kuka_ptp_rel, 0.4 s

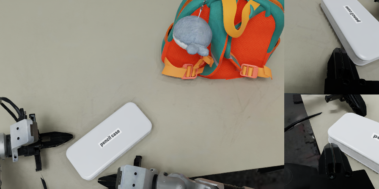R joints -27 -33 67 -20 26 16 7, 144 107 31, 12 94 -33, 99 -13 -2, 0. L joints -28 49 -31 54 -47 -36 -87, 244 195 23, 23 -89 -39, -97 -25 2, 0. Camera 100 22 681, 35 0 -93, -1 -100 0

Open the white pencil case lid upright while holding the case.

R: PTP_REL {A1 -0.57, A2 0.79, A3 -0.14, A4 2.98, A5 -0.11, A6 -1.56, A7 1.14}
L: PTP_REL {A1 1.85, A2 0.12, A3 -0.22, A4 -2.03, A5 0.43, A6 -0.39, A7 1.70}
